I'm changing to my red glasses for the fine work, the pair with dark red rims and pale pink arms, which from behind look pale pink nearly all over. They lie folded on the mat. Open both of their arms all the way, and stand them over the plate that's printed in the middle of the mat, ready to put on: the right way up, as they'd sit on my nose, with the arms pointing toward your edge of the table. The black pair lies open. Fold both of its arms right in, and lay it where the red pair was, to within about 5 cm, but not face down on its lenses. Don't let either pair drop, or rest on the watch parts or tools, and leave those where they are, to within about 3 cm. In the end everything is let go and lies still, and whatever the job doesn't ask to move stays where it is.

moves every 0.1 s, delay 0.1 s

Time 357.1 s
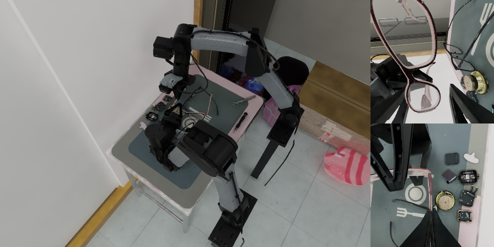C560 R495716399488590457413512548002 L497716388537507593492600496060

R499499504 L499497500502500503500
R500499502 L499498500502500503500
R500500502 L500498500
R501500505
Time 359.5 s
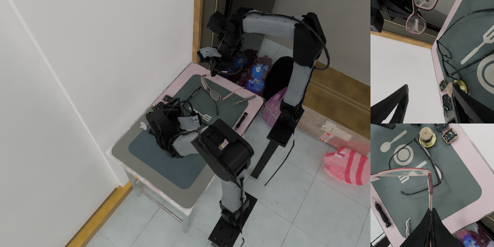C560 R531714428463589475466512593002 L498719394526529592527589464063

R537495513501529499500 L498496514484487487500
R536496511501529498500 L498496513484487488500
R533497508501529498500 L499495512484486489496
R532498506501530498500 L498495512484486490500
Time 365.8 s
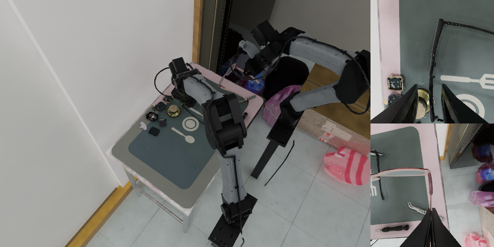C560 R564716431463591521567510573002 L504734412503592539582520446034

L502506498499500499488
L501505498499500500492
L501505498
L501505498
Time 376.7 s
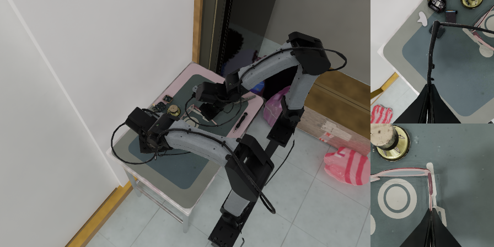C560 R520740398464591522568509573002 L474717351483593534598512517005

R506507501
R506507501
R506507501
R505507501
R505507501
R505507501
R505507501
R505506501
R505506500
R505506499
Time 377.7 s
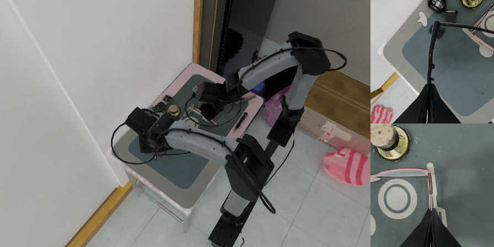C560 R520740398464590522568509573002 L474717351483593534598512517005

R505506499
R505506499
R506508500499499497500
R506509499
R506510499499499497500
R507511499499499497500
R507511499499499497500
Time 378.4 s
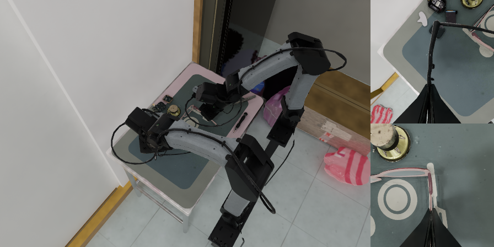C560 R520741398463590522568510573002 L474717351483593534598512517005

R508510499499499497500
R508510499499499496514
R508509499499499496510
R505506499499499497505
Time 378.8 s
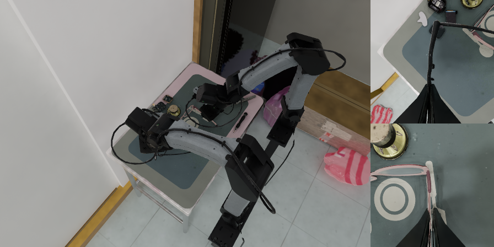C560 R521743398464591522568509573010 L474717351483593534598512517005

R500498499
R500498499
R500498499
R500498499
R500498499499499500514
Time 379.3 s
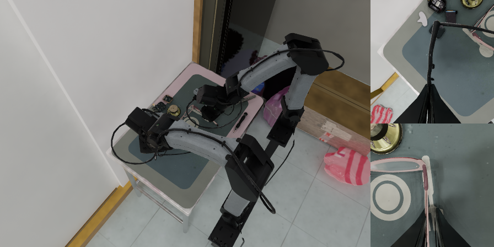C560 R522744398466591522568508573012 L474717351483593534598512517005

R500498499499499500514
R501498500499500500507
R501498501
R501498501
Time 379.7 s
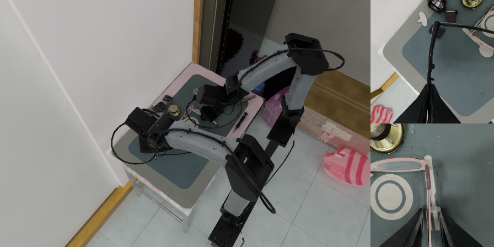C560 R522744397465591521567509573025 L474717351483593534598512517005

R501498501
R502495501
R503492500
R503482499500500500507
R502472498500500501507
R495458497499500503510
R485444497498501508507
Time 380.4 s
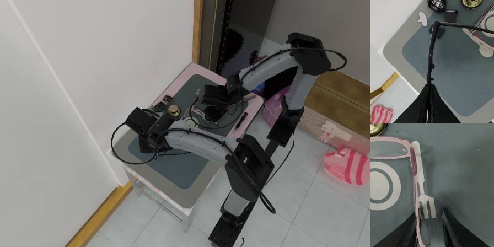C560 R528744397474594521568503573033 L474717351483593534598512517005

R473440496492503512506
R469445494487505512500
R468454493481507509500
R468460491477507507500
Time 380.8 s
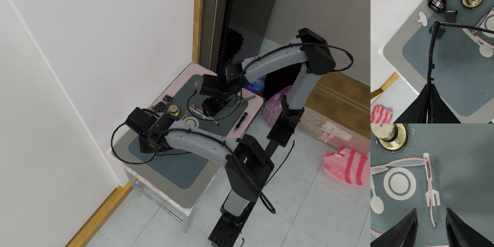C560 R525731396473595514569510571041 L474717351483593534598512517005

R467465490474507506500
R468470488473507505500
R469469487472507505506
R469467486472507505506
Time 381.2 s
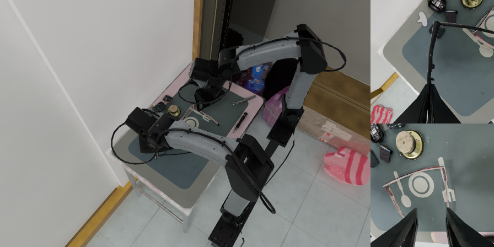C560 R517723395472596490576528559043 L474717351483593534598512517005

R468469484472507505500
R467472483472507505500
R466481480472507505500
R466487477472507504500
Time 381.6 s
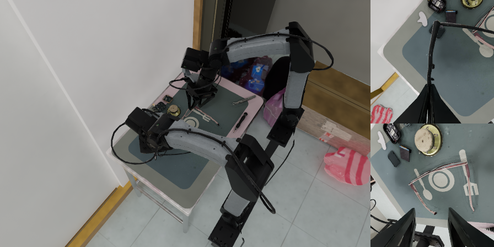C560 R510720391471591470579541545046 L474717351483593534598512517005

R464490475472507504500
R464490476473507504500
R472486483480506504500
R476486485483505503500
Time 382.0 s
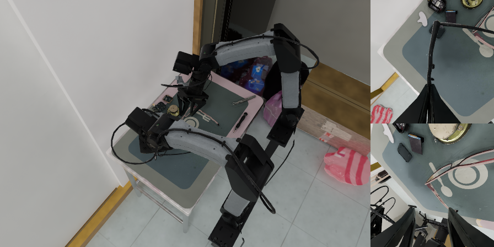C560 R502723385468580450582550528046 L474717351483593534598512517005

R477486487485505504500
R477488488486504504500
R484488491490503503500
R488491492494502503500
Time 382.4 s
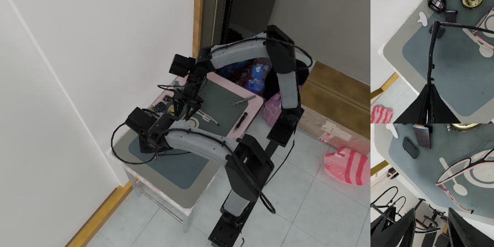C560 R497724381465572440583553515046 L474717351483593534598512517005

R489492492496501504500
R491495492497501503500
R495499492
R497501492
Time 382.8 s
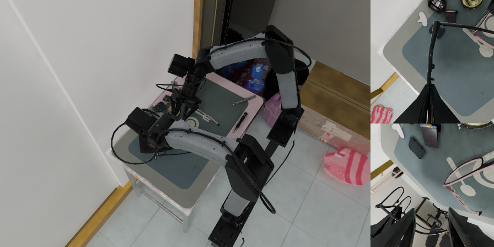C560 R495723381462570439582556512046 L474717351483593534598512517005

R498502490
R497502489
R498501490
R498499492
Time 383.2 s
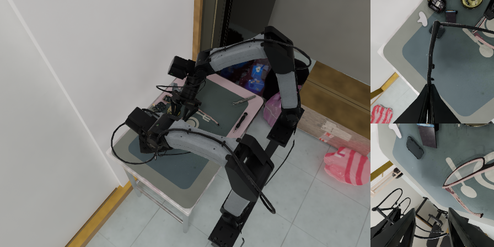C560 R495724380462569439582555511046 L474717351483593534598512517005

R497498493
R497497494
R497497494
R497497494
R497497494
R497497494
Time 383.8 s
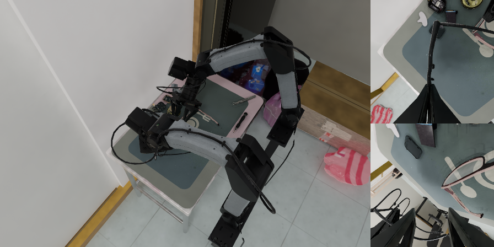C560 R495725379462569439583555511046 L474717351483593534598512517005

R498497495
R498497497
R498498498
R498498499
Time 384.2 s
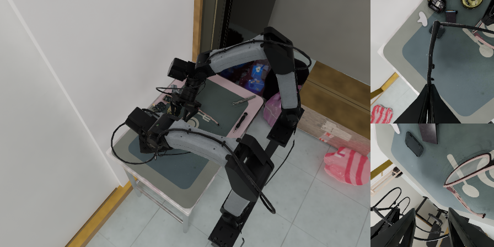C560 R494724378462569438582556512046 L474717351483593534598512517005

R498498499
R498498499
R498498499
R498498499
R499498500
R499498500
R499498500
R499498500
R499495497500498501500
R499492494500497502500
R498488487501495504500
R497484481501494505500
R494484476501495505500
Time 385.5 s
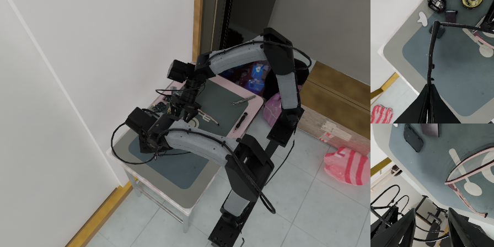C560 R495724375464569437582556513046 L474717351483593534598512517005

R491484473501496505500
R485485474501499504500
R481487479501501504500
R482490487502502503500
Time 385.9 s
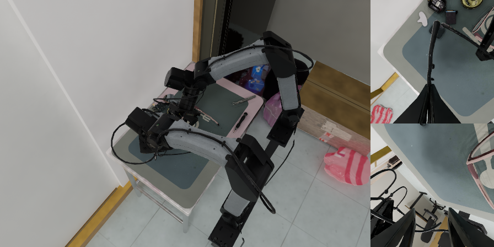C560 R493722364465567434579559518046 L474716351483593534598512517005

R482494493502503501500
R482494496502503501500
R482493497502502502500
R485493498502502502500
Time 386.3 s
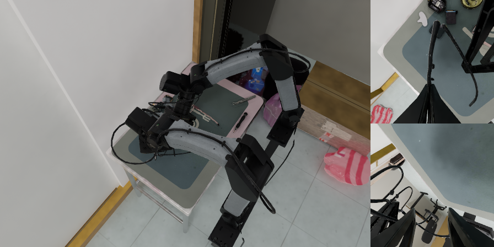C560 R489722361465567435579558518046 L474716351483593534598512517005

R486493499502502502500
R486493500502502502500
R486493500
R488493500
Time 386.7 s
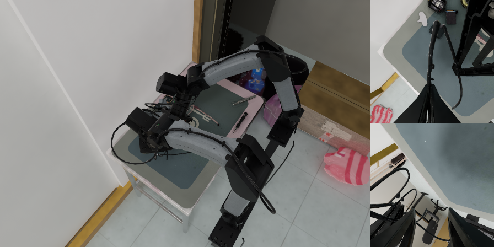C560 R486721360465567435579558517046 L474716351483593534598512517005

R490494501
R491494501
R492494502
R493494502
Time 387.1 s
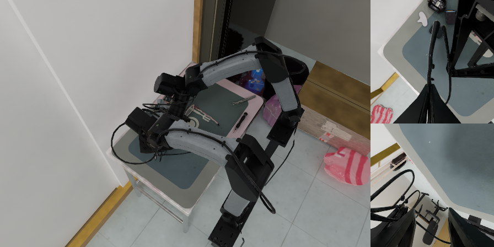C560 R484721359464567435579559517046 L474716351483593534598512517005

R494494502
R494494503
R494494503
R494494503
R494494503
R494494503
R494494503
R494494503
R494494502
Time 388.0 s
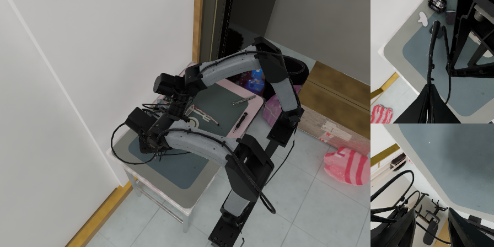C560 R484721359465568435580558517046 L474716351483593534598512517005

R495495502
R496495501
R497495501
R497495501
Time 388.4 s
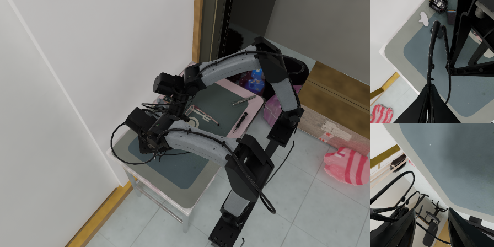C560 R484721359464568436580558517046 L473716351482592534598513517005

R497495500
R497495500
R497495501
R497495500
R497495500
R497495500
R497495500
R496495500
R495495500
R500494501
R506494501
R516488501501499501500
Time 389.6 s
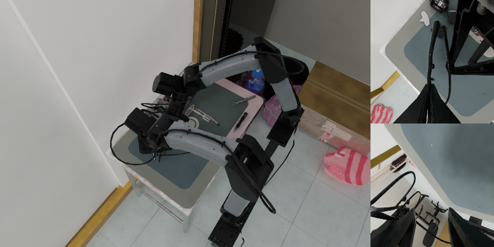C560 R483721359464569437580558517046 L473716351482592533598513518005

R527483500
R536473493504498501500
R540465486506497501500 L498499502
R536471474507499503500 L497499501
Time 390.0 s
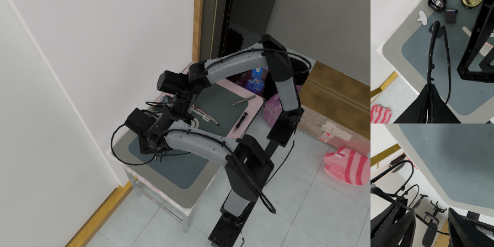C560 R489716358465570438580557519046 L474717350484593534598511518005

R531482469508502503500 L498499501
R525494475507504500500 L498499501
R521501476508507499500 L498499501
R518503476509509500500 L498499501
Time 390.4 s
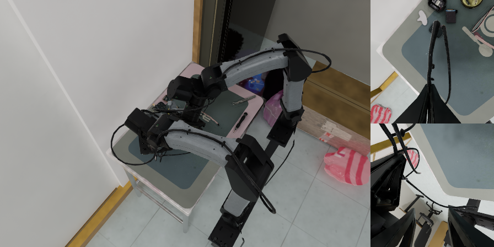C560 R496709346464573442577559526046 L474717350484593534598511518005

R518503476508509500500 L498499501
R516508478507509500500 L498499501
R512516483506509501500 L498499501
R509525491505508500500 L497499501
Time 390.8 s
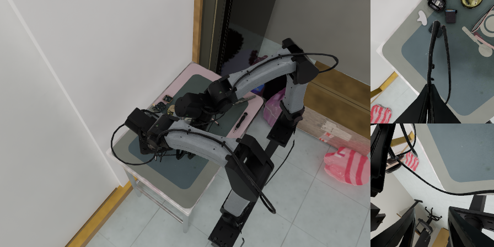C560 R500710334460576448576559527046 L474717351484593534598511517005

R508530497504506498500 L497499500
R506529507503505497500 L497499500
R506530511503504497500 L497499500
R507528519503502496500 L497499500
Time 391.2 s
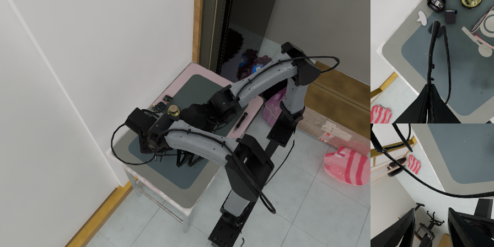C560 R500715331455575451576561524046 L474717351484593534598511517005

R507524527503502495500 L497499500
R506518535501500496500 L498500500
R505513543500499496500 L498500500
R504509546498497497500
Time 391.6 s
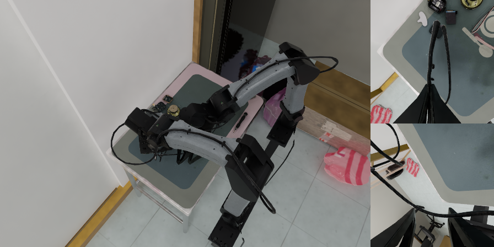C560 R499719337456577453578559523046 L474716351483593534598512517005

R503504545496494497500
R499502542495493498500
R494500535495492499500
R493498521496493500500
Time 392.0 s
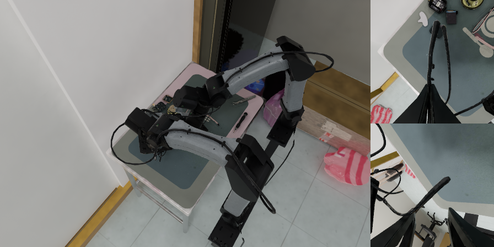C560 R498720352459577451580556521046 L474716351483593534598512517005

R491499514496493500500
R491499512496494500500
R490499513496495500500
R491500512496496500500
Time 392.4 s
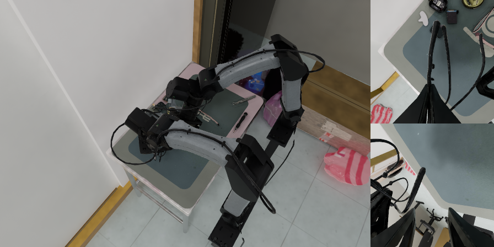C560 R493719357462575446579557523046 L473716351483593533598512517005

R493500509497496499500
R494501508497497499500
R497501506498497500500
R497502506
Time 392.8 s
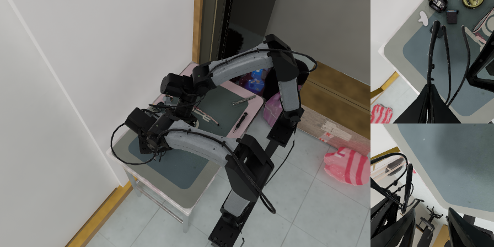C560 R490719359463574444579557524046 L473716351483593533598512517005

R496502506
R495502506
R496502507
R495502508
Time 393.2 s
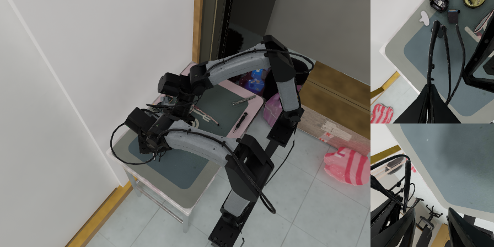C560 R488718358465574442578557525046 L473716351481593533597513518005

R496502508 L502500501
R497502508 L503501501
R498502508 L504501501
R498503508 L504501501
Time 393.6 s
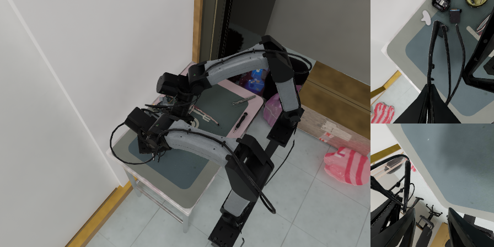C560 R488718358465573442578557525046 L472716350480593532597514518005

R498503508 L504501501
R498503508 L504501501
R498502508 L504501501
R498502508 L504501501
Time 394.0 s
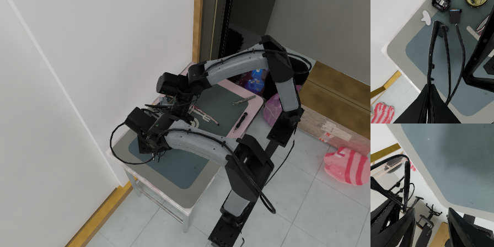C560 R488718358465573441578557525046 L472716350481593532597514518005

R498502507 L503501501
R498502507 L503501501
R498502507 L503501501
R498502506 L503501501
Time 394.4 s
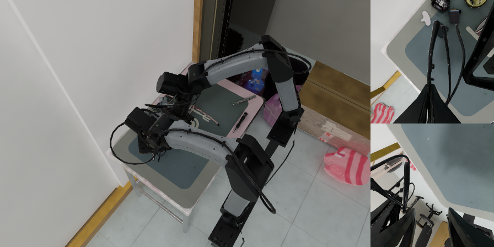C560 R488718359466573440578557525046 L473716351481593533597514518005

R498502506 L503501501
R498502506 L503501501
R498502505 L503501501
R498502505 L502501500
R498502504 L502501500
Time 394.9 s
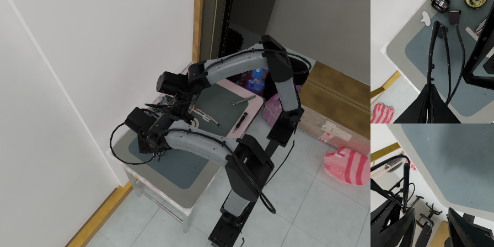C560 R488718359466572440578557525046 L473716351481592533597513518005

R498502504 L502501500
R498502504 L502501500
R498502504 L502501500
R498502504 L502501500
R498502504
R499502503
R499502503 L502501501
R499501502 L502501501
L502501501
L502501501
L502501501
L502501501
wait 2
R502501502
R506501502
R514500506503500500500
R523498511504500500500
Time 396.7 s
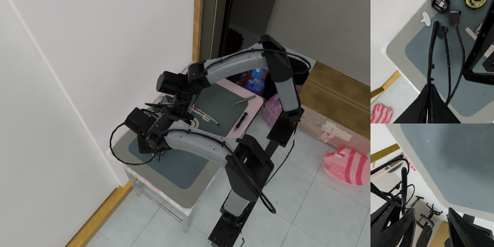C560 R488719360465573441578557525046 L473716351481592534597513518005

R531491519509499501500
R537476518511495503500 L498501498
R535470509508492504500 L493501494497496502500
R534470509509490505500 L493503492497497504500
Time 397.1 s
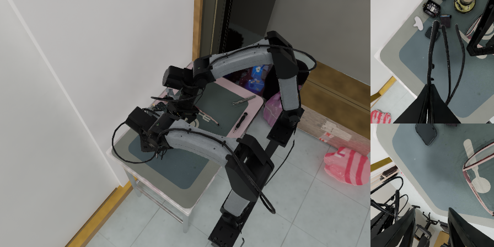C560 R493719370464580453580553528046 L475716353486592537599510514005

R538476512510489502500 L493504491497498506500
R538478513510489501500 L493504490498499508500
R538477514510489503500 L493502490499501512500
R539476515509490504500 L494501488500502515500
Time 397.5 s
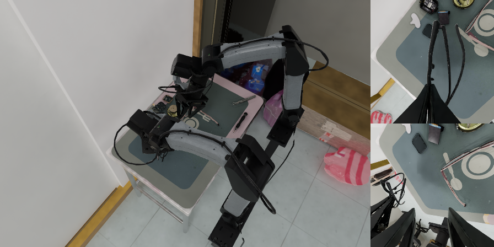C560 R501713378466586463579548539046 L476719352485592537599511512005

R540478514509490504500 L494503487500503516500
R543483514508490503500 L495504486499504516500
R544487514508490501500 L494505486499504516500
R544489514508490500500 L494505485499504516500
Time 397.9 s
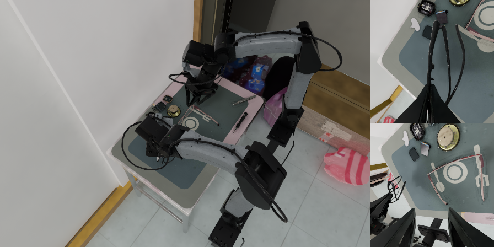C560 R510707388464590473575544548046 L478721351477588543597523504005

R543489514508490501500 L493505485499504517500
R543489514507489501500 L494505485499504517500
R544490514507489501500 L494504485499503516500
R542490513507489501500 L494504484499503516500
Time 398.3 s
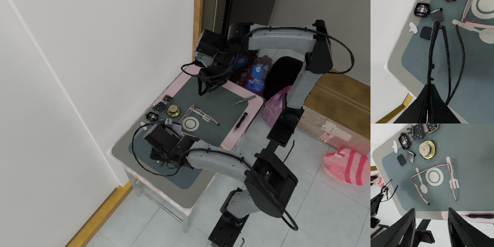C560 R521703399465592484574538556046 L480724350470582548593537494005

R543491512507489501500 L493504484500503516500
R541492512507489501500 L493504483500503515500
R541495511507489501500 L495505482500504517500
R538498509506489500500 L496504483501505518500
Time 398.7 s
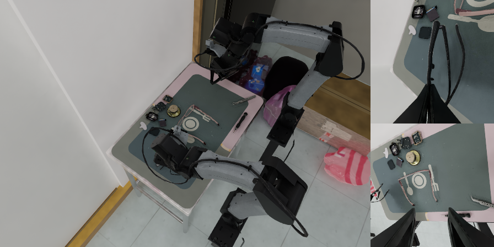C560 R532700409464593495572531562046 L481726347463576554585551488005

R530501500503490499500 L495503485500503514500
R521504492500490499500 L496504485500504514500
R516507487498491500500 L496505484501504517500
R513507484496492500500 L496510485500503514500
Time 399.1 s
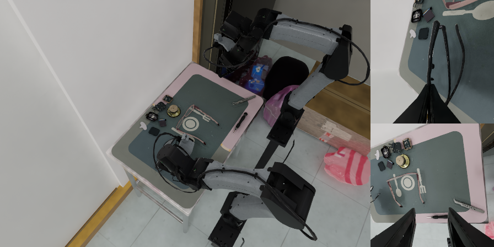C560 R539699416464593501569525567046 L483728345458567560575564482005

R510504482496493500500 L496514487499501510500
R507502481495494501500 L493513490499498506500
R507502481495495501500 L493514490498496503500
R507502480494495501500 L491512490498494501500
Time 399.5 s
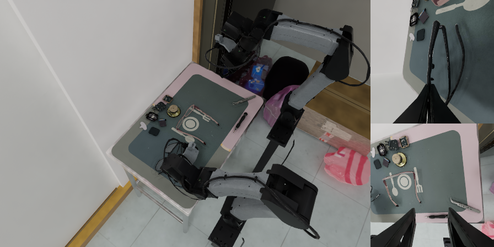C560 R540700416465594502569524569046 L484732344456562565566571477005

R507502480494495501500 L490511490499493501500
R507502480494495501500 L490511490499493501500
R507502480494495501500 L491510489499493500500
R507502480494495501500 L490508489498493500500
